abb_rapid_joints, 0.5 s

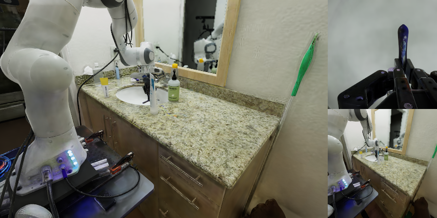R joints 9 32 10 -110 -16 135 37, 569 167 -26, -7 -13 -99, 14 98 -14, 12. Camera -82 -566 382, 66 61 -44, 69 -73 1
MoveAbsJ [8.8,32.3,9.5,-110.3,-15.6,134.8,36.5], vmax, fine, tool0;
g_MoveTo 11.6;

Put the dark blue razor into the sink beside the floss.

MoveAbsJ [11.6,41.3,7.8,-105.0,-17.3,137.9,40.6], vmax, fine, tool0;
g_MoveTo 0.0;
